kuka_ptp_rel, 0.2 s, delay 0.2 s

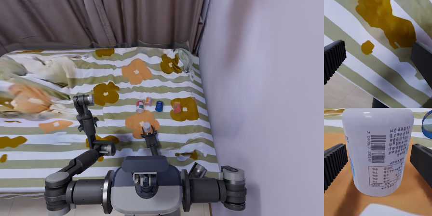R joints 120 -104 -145 -27 77 -34 -47, 593 40 29, 95 26 -19, 26 -96 1, 73. L joints -130 -104 89 -102 22 145 -31, 458 424 262, -6 3 -100, 65 -76 -6, 74. Camera -135 -39 1487, 53 -3 -84, -2 -100 3

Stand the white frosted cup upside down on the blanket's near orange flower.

R: PTP_REL {A1 -5.48, A2 1.16, A3 6.20, A4 -11.06, A5 2.75, A6 3.33, A7 -12.27}
R: GRIP(74.8)
